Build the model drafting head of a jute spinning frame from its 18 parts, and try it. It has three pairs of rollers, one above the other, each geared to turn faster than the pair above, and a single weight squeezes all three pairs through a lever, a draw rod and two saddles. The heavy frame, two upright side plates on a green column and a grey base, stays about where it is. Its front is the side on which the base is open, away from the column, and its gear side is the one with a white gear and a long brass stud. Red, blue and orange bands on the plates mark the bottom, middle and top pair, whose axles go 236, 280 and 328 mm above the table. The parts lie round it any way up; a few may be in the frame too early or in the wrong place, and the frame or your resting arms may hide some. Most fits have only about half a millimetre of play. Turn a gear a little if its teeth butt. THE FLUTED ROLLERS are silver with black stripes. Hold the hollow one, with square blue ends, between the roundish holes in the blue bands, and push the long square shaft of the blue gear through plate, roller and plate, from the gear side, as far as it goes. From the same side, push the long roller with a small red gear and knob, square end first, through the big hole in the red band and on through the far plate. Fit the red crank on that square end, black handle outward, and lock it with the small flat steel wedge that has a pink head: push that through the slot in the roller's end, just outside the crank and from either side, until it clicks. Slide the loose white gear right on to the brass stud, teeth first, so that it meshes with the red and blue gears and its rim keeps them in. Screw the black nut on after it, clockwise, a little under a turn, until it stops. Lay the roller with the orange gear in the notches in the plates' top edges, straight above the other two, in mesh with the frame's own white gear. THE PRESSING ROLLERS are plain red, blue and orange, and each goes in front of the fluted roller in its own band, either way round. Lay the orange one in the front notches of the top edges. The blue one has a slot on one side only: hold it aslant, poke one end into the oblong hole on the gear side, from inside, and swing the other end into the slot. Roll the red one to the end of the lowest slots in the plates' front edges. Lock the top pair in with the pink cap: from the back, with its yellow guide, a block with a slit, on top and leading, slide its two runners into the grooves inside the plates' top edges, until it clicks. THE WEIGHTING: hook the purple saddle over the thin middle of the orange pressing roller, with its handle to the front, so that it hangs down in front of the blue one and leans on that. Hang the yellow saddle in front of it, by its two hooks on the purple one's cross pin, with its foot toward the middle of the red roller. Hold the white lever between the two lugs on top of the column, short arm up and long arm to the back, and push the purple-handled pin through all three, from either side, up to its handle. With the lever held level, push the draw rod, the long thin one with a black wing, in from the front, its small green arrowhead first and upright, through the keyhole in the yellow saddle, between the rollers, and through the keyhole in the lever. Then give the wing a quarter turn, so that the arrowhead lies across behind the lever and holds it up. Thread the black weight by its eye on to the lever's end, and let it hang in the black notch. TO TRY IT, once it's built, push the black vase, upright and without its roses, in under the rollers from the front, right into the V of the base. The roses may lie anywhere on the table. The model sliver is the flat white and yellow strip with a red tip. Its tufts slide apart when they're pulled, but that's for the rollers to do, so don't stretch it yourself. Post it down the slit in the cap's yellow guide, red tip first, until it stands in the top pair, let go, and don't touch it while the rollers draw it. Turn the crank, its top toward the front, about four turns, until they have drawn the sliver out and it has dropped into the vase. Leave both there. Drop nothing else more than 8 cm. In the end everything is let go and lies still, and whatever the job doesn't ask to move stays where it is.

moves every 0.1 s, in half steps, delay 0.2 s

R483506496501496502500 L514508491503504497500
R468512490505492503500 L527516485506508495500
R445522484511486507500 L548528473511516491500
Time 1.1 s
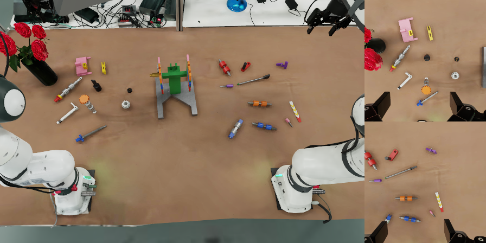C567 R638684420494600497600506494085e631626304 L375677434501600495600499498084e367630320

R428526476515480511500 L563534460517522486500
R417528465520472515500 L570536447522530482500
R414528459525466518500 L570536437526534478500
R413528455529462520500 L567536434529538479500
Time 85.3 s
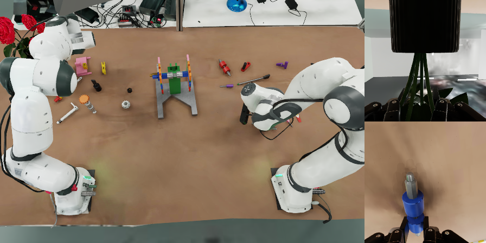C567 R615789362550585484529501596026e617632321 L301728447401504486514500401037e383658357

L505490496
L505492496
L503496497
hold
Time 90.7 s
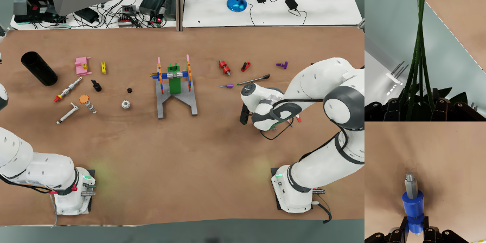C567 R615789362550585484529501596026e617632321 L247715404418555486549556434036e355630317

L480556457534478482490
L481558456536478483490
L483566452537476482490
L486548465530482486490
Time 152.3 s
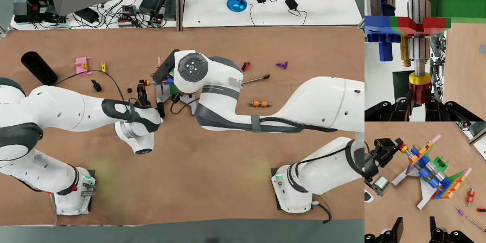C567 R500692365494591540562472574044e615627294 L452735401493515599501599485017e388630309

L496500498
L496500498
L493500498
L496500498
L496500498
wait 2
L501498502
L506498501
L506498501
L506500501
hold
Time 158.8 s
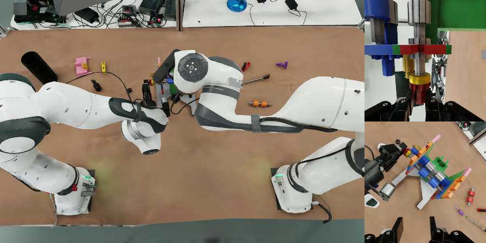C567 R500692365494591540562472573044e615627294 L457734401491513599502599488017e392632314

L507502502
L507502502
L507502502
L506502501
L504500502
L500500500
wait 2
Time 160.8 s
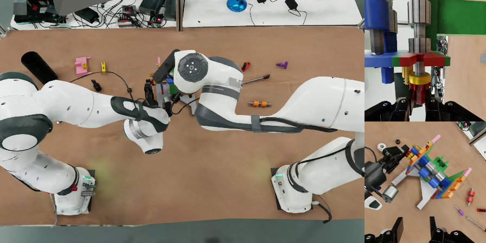C567 R500692365494591540562472573044e615627294 L460735401491513599502599487017e393633316

hold
hold
hold
hold
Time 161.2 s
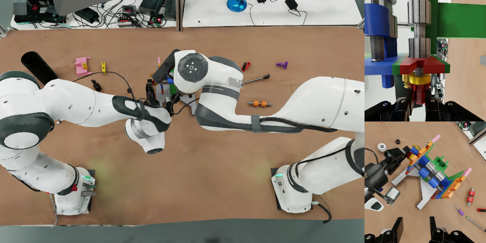C567 R500693365494591540562472573044e615627294 L461735401491513599502599487017e393634317

L504500499
L512500498
L513500500
L511500501
L505500503
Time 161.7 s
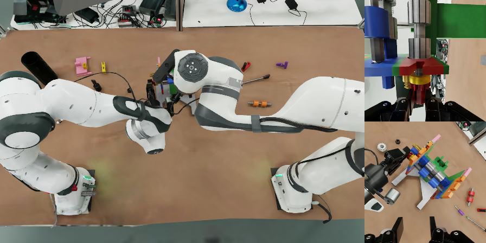C567 R500693365494591540562472573044e615627294 L462735401491512599501599488017e394634317

hold
hold
hold
L506498501
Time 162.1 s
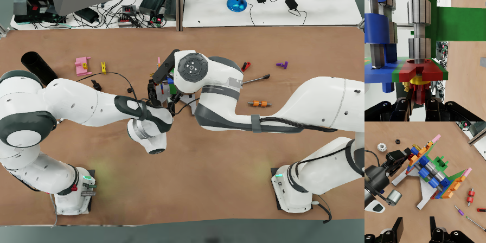C567 R500693365494591540562472573044e615627294 L463735401491513599502599488017e394634318

L511498501
L513498503
L510500502
L504502502
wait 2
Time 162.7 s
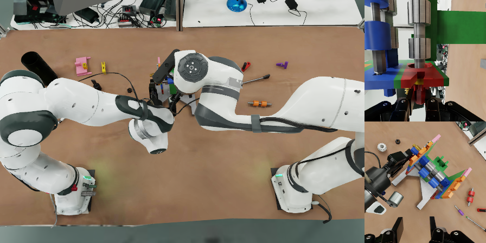C567 R500693365494591540562472573044e615627294 L465735401491513599501599487017e395635319

hold
L501498502
hold
hold
hold
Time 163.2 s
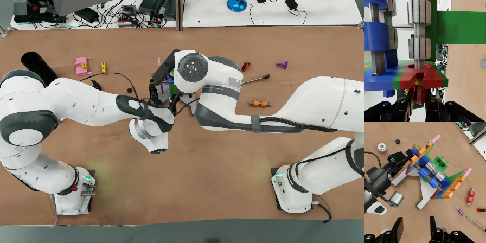C567 R500693365494591540562472573044e615627294 L465735401491512599501599488017e395635319

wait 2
L507500502
L511502501
L511502501
L508502501
L504502502
hold
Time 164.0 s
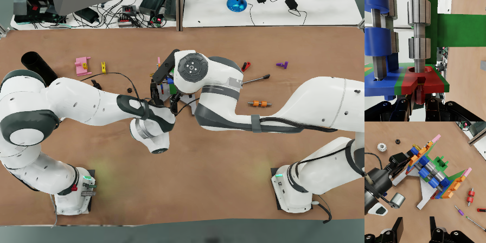C567 R500693365494591540562472573044e615627294 L466734402491513599501599488017e396635319

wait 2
L506500501
L511500501
L511500501
L508502501
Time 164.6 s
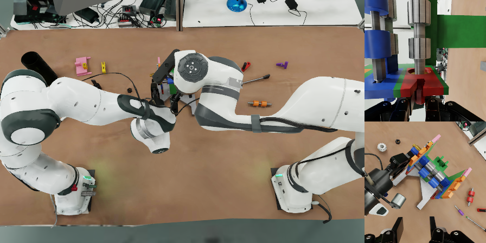C567 R500693365494591540562472573044e615627294 L467734402491512599501599488017e396636320

L504502499
hold
hold
hold
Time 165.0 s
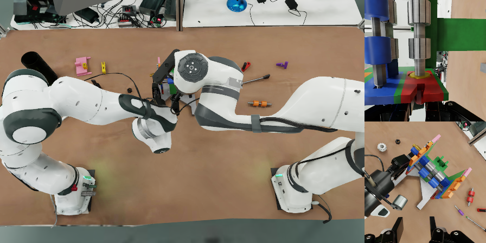C567 R500693365494591540562472573044e615627294 L468734402491512599501599488017e397636321

L500500500
L502500499
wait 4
L502500499500500500517
L502500499500500500517
L502500499500500500517
L500500500500500500510
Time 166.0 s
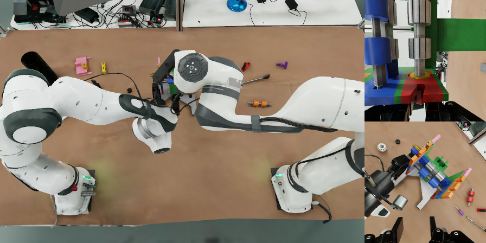C567 R500692365494591540562472573044e615627294 L468734402491512599501599488024e397636321

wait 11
L501500486
L503498472
L502496459
L501496448
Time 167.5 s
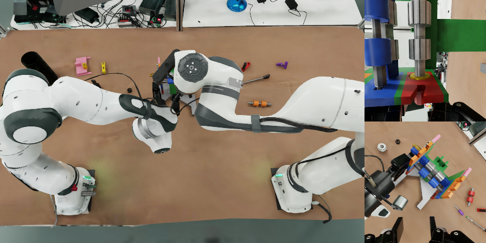C567 R500692365494591540562472573044e615627294 L469734402491512599501599488034e397636320

L499494436
L496492430
L483502418495488504515
L470512408491478508515
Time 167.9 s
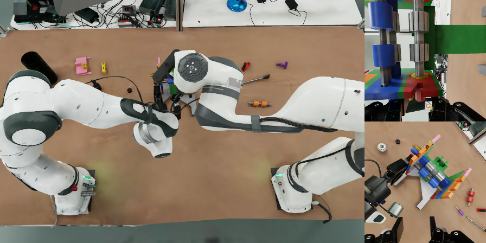C567 R500692365494591540562472573044e615627294 L471734395492512599500599488034e398636319

L451530388487470513513
L442548371483466517500
L429570356471454521500
L419584346461442528500
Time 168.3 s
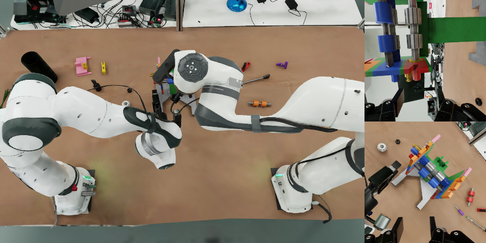C567 R500693365494591540562472573044e615627294 L465737380481514597497599485048e401637317

L412590347451432528500
L408594352442426527500
L406590365434424521500
L404582372429424518500
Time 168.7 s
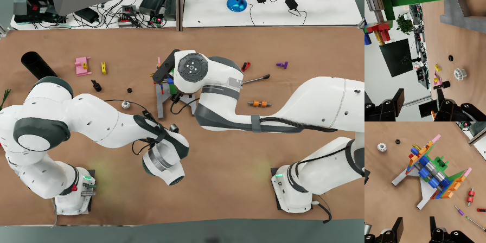C567 R500693365494591540562472573044e615627294 L451749357451528583491593463048e408642319

L405568386425426507500
L407558398423428499500
L418544417420430486500
L428532432421432477500
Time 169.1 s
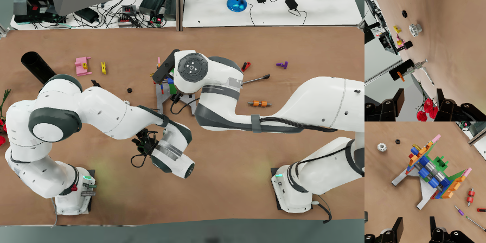C567 R500693365494591540562472573044e615627294 L435761340423544546502574432048e408645326

L431514451425436466500
L431500464431438458500
L435486481440442446500
L438476494447444443500
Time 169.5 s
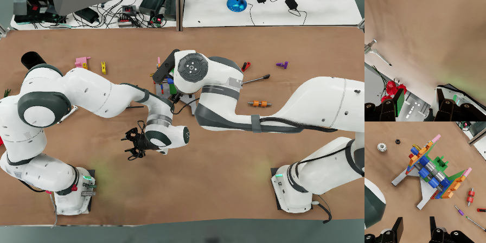C567 R500693365494591540562472573044e615627294 L426766331421561494536537414048e395641331

L445470512458448434500
L452468524468450430500
L459462542480452426500
L465456558489452424500
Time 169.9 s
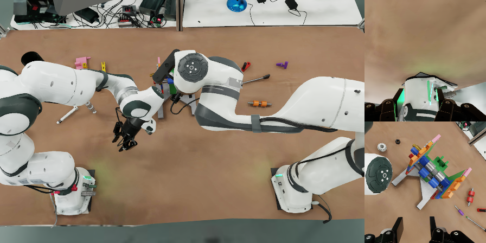C567 R500693365494591540562472573044e615627294 L420762330452571449565490425048e382632318

L475448570498452419500
L486440577499452415500
L494424586504452414500
L502412597508452413500
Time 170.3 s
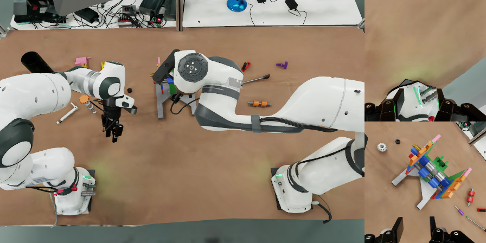C567 R500693365494591540562472573044e615627294 L415754339496576435569455443048e380627299

L511398608514450413500
L518388618519450414500
L524368636526450416500
L530354652533450418500
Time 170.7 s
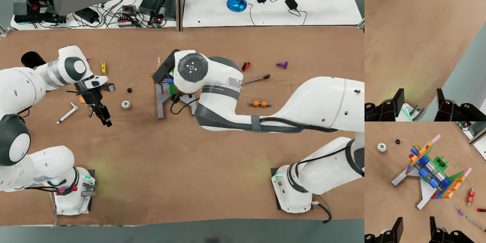C567 R500693365494591540562472573044e615627294 L415741354544568441554428457048e377627296

L533344662538450424500
L533340665542452429500
L535338664546452433500
L535338664547450438500
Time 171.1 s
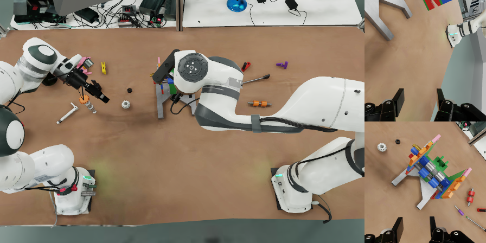C567 R500693365494591540562472573044e615627294 L419720376580549466532417454048e373626296

L533338662549448441500
L531340659552444444500
L525356646545450457500
L522372630535458471500
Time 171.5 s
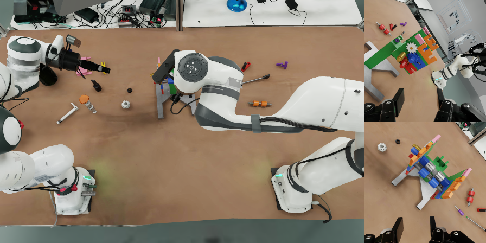C567 R500693365494591540562472573044e615627294 L425696400597523497516421441048e372626296

L517392605526468481500
L514404592521472485500
L510422578518476487500
L507436567515476487500
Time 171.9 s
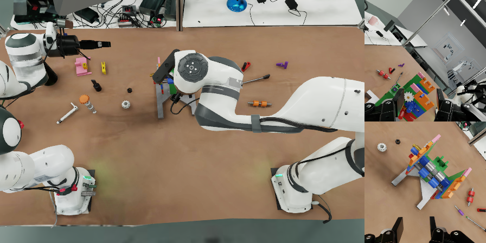C567 R500693365494591540562472573044e615627294 L428680416599508514516429432048e372626296

L503450557514478488500
L500458550511480491500
L499470540508484494500
L500478531503486495500
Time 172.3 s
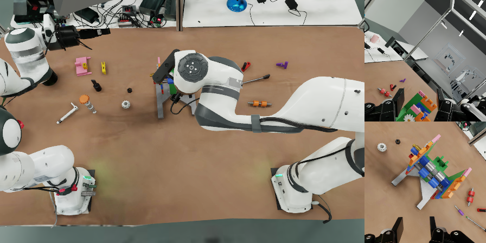C567 R500693365494591540562472573044e615627294 L429672422598502521517433428048e372626296

L500484526502488496500
L501488523502490496500
L499488521503490497500
L498488523503490497500
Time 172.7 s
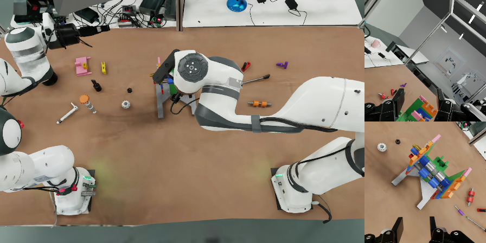C567 R500693365494591540562472573044e615627294 L429671423597501523517433428048e372626296

L498488523502490496500
L498488523500490497500
L498488523500490497500
L498488523500490497500
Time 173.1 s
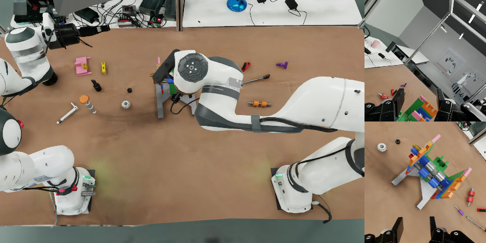C567 R500693365494591540562472573044e615627294 L429671423597501523517434427048e372626296

L498488523500490497500
L498488523500490497500
L501490517500492497500
L502494512
L501496504
L500498503
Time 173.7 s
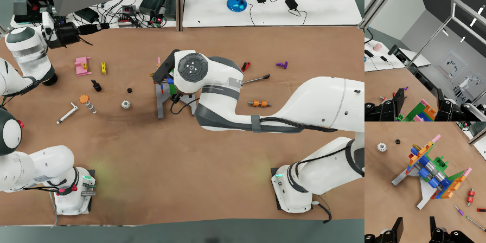C567 R500693365494591540562472573044e615627294 L429670426597499526519434428048e372626296

hold
hold
hold
hold
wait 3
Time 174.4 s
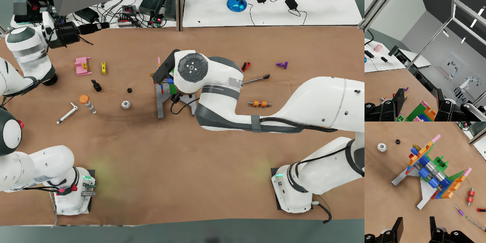C567 R500693365494591540562472573044e615627294 L429670426596499527519434428048e372626296

hold
R499496483
R497492466
R500480440500500500535
R506470420499502498535
R514462408499504498534
R517456405499504498522
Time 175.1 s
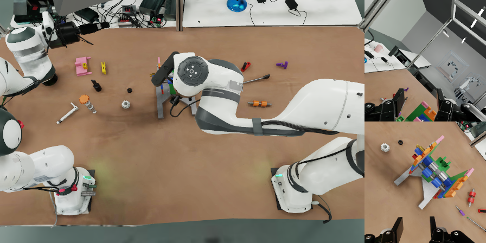C567 R499691359493591540561472574057e617627291 L429670426596499527519434428048e372626296

R520456408497504500510
R520456411494504502500
R520458411491504505500
R519458414489504506500
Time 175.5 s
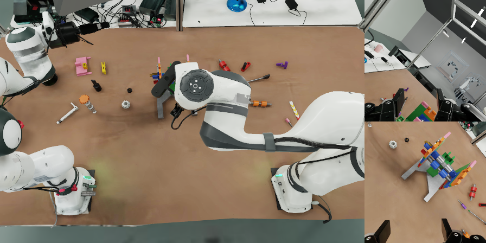C567 R501684345493591540560472575079e621626285 L429670426596499527519434428048e372626296

R516470438491504505500
R516470435491506505500
R515468430489506506500
R516464419489506506500
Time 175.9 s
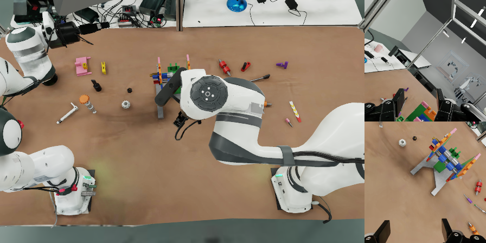C567 R503677334489593536561478576079e626627280 L429670426596499527519434428048e372626296

R514470436491504505500
R515466433491504505500
R515464428489504506500
R515460418487506506500
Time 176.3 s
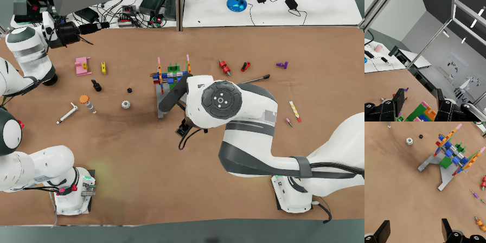C567 R505673324486594532563483576079e630627276 L429670426596499527519434428048e372626296

R512466436490506503500
R511462431488506505500
R507462427487506506500
R508458416484506508500
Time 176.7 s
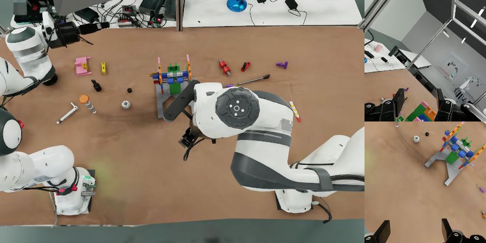C567 R507668314483594528564489576079e633628273 L429670426596499527519434428048e372626296

R506464435488506507500
R508464431489506506500
R508462425488508507500
R509460414485510507500
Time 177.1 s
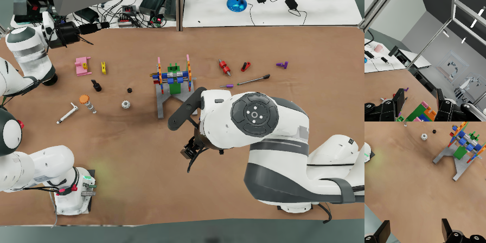C567 R508663303478595523565496576079e636629271 L429670426596499527520434428048e372626296

R506466432488508505500
R505468431489510506500
R501468423488510507500
R500466412486512509500
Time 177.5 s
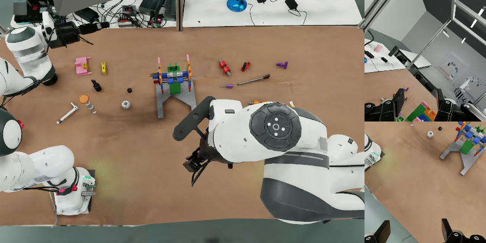C567 R509658292474595519567503574079e639630268 L429670426596499527520434428048e372626296

R501472432489510506500
R488484432498516510500
R474498431502522514500
R468504436504522515500
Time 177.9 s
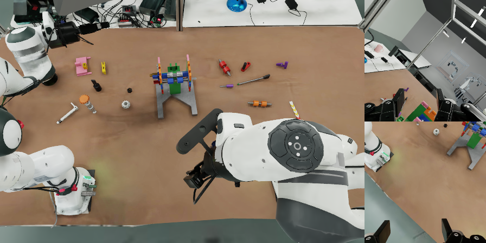C567 R509655282470594516570510570079e641631266 L429670426596499527520434428048e372626296

R454526470513518515500
R446544511521516513500
R441558541526514512500
R442566559526512509500
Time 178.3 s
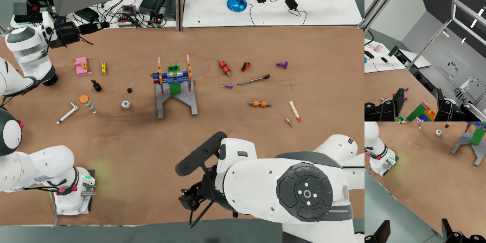C567 R503658272465591521575514565079e641632263 L429670426596499527520434428048e372626296

R446564566525508508500
R448562569525506508500
R461540553519504507500
R461540550518502506500
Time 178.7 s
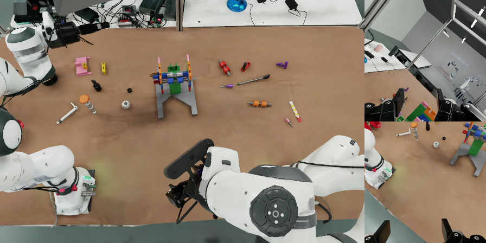C567 R495669279462587532576509564079e638633260 L429670426596499527520434428048e372626296

R458540553519502507500
R452548561519502507500
R460538549515502506500
R458542550515500506500
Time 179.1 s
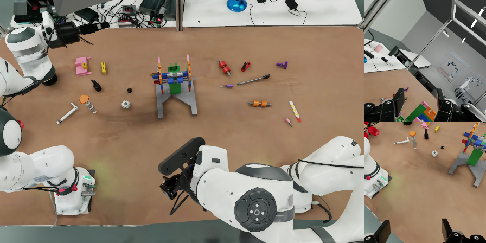C567 R490676286460583539576506565079e636633259 L429670426596499527520434428048e372626296

R454544551515498506500
R446552558516498507500
R456542544512498505500
R453544547509498505500
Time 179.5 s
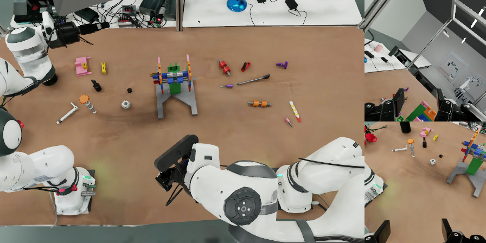C567 R486683294457578545575503566079e633633258 L429670426596499527520434428048e372626296

R452544548509498505500
R445550556509496505500
R454540541505498503500
R452542542504498505500
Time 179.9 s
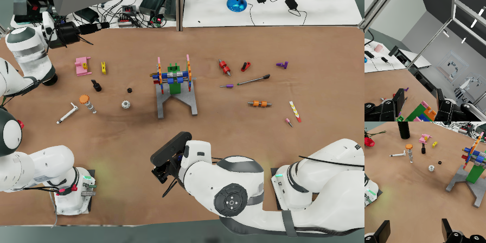C567 R482691302456575549574500567079e629633258 L429670426596499527520434428048e372626296

R449542545502496506500
R444550552504496507500
R452540540
R451542541
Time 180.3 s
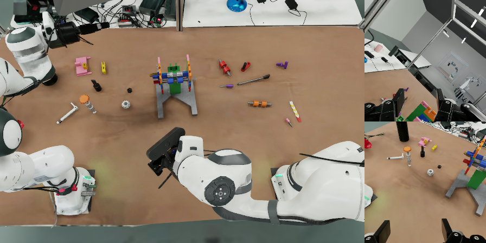C567 R477698310455573552574498568079e622633260 L429670426596499527520434428048e372626296

R446540542498498504500
R442544549499498506500
R448530538498498504500
R447526539497498505500
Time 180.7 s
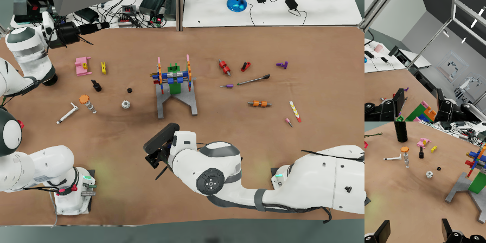C567 R473708318455572553573496568079e615632263 L429670426596499527520434428048e372626296

R442522540495498507500
R435526547496498508500
R441514536496498508500
R442512540498498510500
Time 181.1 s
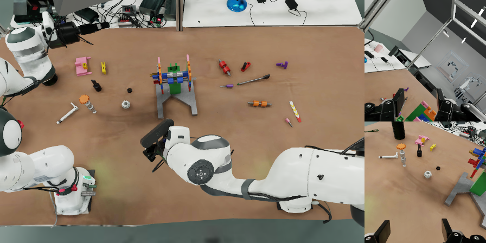C567 R469717325456573553573496568079e606633267 L429670426596499527520434428048e372626296

R439510543499496508500
R434516549501496507500
R441504539502496506500
R438508544504498507500
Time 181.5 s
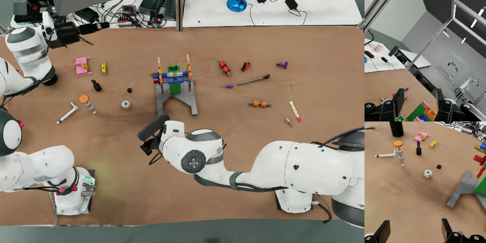C567 R465725333455574551573498568079e598635270 L429670426596499527520434428048e372626296

R432512546504498507500
R424520553505496509500
R429508543505496509500
R427510547505496509500
